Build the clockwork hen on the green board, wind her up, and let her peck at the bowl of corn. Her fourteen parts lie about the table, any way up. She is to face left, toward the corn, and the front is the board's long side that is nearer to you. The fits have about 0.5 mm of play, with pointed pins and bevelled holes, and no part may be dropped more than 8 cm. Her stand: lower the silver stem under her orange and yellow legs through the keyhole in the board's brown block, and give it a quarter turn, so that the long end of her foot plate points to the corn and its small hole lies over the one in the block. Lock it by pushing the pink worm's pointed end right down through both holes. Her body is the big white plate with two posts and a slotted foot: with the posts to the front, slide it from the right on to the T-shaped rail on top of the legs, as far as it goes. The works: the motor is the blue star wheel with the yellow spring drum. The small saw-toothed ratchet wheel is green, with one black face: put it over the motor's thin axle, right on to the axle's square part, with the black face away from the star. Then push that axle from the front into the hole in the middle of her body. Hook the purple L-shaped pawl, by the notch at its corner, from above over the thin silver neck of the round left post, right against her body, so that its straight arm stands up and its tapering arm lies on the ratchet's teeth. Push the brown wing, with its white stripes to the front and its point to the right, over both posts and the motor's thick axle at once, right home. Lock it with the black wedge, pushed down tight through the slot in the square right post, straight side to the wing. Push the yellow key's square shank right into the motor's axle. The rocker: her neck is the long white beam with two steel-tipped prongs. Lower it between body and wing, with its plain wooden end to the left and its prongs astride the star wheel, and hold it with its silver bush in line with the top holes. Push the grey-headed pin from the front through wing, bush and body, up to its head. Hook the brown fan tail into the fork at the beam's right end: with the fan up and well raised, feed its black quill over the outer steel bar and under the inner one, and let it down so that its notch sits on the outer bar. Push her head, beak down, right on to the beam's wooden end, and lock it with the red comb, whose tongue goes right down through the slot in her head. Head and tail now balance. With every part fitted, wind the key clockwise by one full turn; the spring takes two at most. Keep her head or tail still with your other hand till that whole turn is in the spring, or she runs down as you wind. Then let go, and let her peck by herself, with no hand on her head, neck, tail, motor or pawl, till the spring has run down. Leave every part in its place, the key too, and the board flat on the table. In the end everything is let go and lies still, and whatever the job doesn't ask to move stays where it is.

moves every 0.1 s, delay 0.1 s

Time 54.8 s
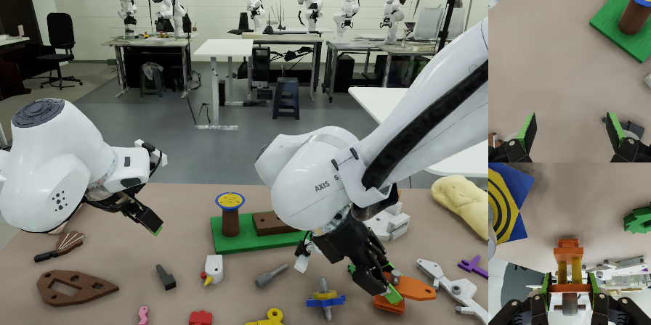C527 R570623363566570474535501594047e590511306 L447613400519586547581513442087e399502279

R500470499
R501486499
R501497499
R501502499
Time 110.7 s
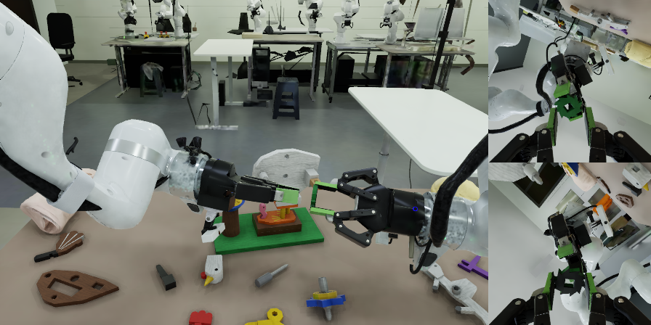C527 R531582378403497525480569431041e602503274 L524583378596512475520535591034e415508307

R522476528508497480490 L508510493530504514500
R528471533510495474490 L507510494530506514500
R534470541511492471490 L505511495529509514500
R535475542511490471490 L506512495528510514500
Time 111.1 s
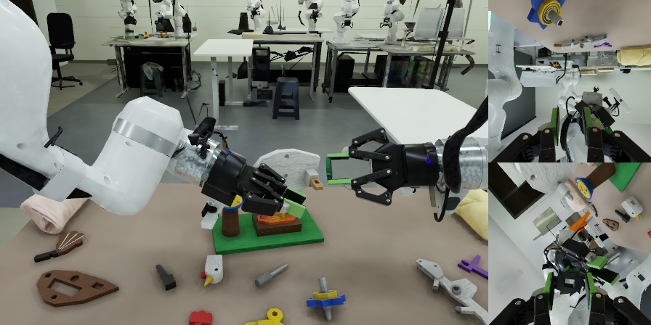C527 R540572390405523522506580441041e601503271 L527587375589540479525496597031e413505300

R534484543509489472490 L506512495527511515500
R532485542508488473490 L505512495527512515500
R530489538507487474490 L505512495525515516500
R530492537506486476490 L505513495524516516500
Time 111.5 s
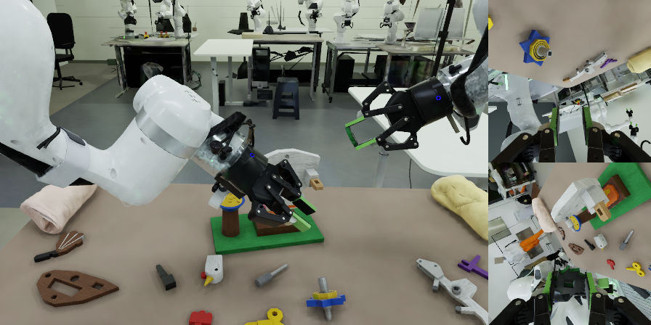C527 R554564407419557513547577457041e603503282 L529592372574565485546466582031e414505297

R523496528504489482490 L506513497523517517500
R517498520502492488490 L506514496522518517500
R508499506501497494490 L506514496519520518500
R503499500 L505514497518520519500
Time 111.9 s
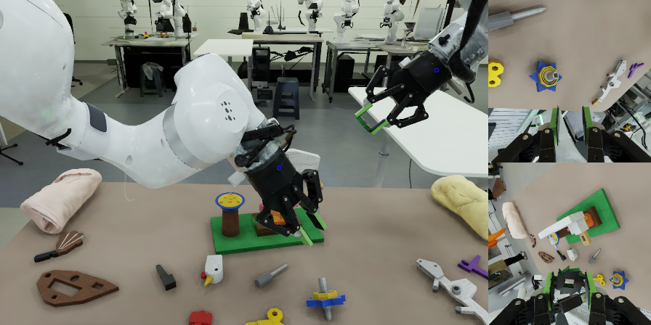C527 R562563418432573507568566470041e606505295 L532598370553585493575457551031e417505297

R501500498 L506515497516521520500
R501501499 L507514496515522520500
L507521498511520518500
L507526500509517515500
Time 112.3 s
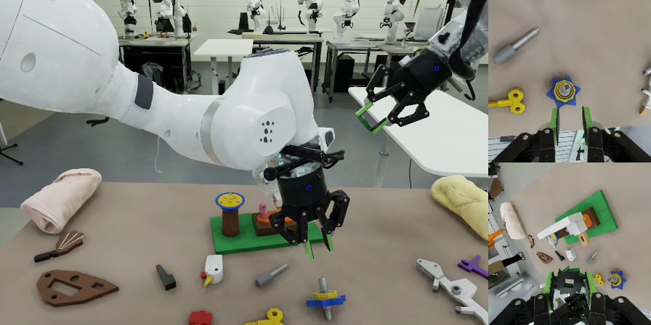C527 R562563418433574507569566470041e606505295 L534605367526597501596474513031e424508300

L506528501505509508500
L505523502502502502500
L501510503
L500502501
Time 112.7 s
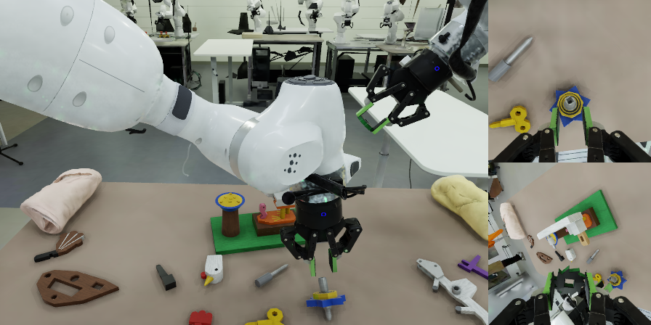C527 R563563418433574507569566470041e606505295 L537615367516599504599484501031e431512304

L500497500
hold
hold
hold
